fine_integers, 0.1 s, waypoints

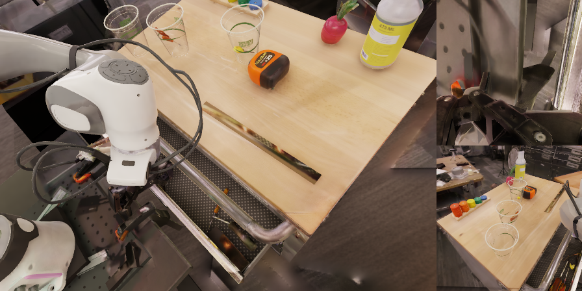R 222 -55 -97, -44 -4 -90, 90 3 -44, 86. Camera 320 -372 451, 20 46 -86, 71 -68 -20
22186,-5485,-9737,-19442,-20154,4972,8650

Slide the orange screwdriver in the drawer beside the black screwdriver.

22418,-6331,-8393,-19670,-20144,5095,8672
